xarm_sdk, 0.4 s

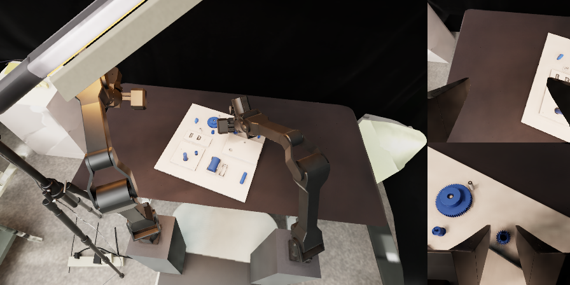R 468 -13 67, 62 17 -77, 25 -97 0, 27. L 335 376 282, 58 6 -82, 11 -99 0, 86. Camera -165 42 848, 56 3 -83, 11 -99 3
right.set_servo_cartesian([467.9, -12.6, 67.0, -179.7, -39.9, 14.4])
right.set_gripper_position(267)
left.set_servo_cartesian([335.2, 375.9, 282.2, 179.8, -35.4, 6.6])
left.set_gripper_position(850)

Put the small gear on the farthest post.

right.set_servo_cartesian([467.2, -12.7, 59.8, -180.4, -40.0, 15.2])
right.set_gripper_position(268)
left.set_servo_cartesian([335.2, 376.0, 282.2, 179.8, -35.3, 6.6])
